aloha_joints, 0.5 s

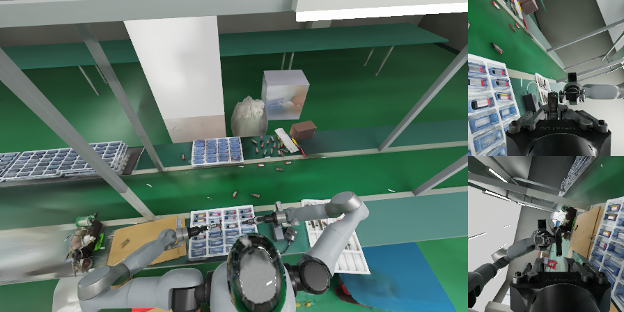R joints -152 -42 59 102 129 -5 -62, 316 -23 231, -4 100 -1, 24 0 -97, 34. L joints 51 -5 30 -110 -111 21 44, 326 119 215, 23 -96 -18, -28 -24 93, 16. Camera -65 42 1298, 64 -4 -77, -9 -100 -3
[0.882, -0.079, 0.529, -1.918, -1.935, 0.360, 0.763, 0.16, -2.652, -0.735, 1.031, 1.789, 2.259, -0.095, -1.078, 0.33]

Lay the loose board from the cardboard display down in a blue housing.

[0.958, -0.241, 0.497, -1.941, -1.980, 0.283, 0.727, 0.12, -2.645, -0.743, 1.019, 1.788, 2.262, -0.092, -1.082, 0.33]
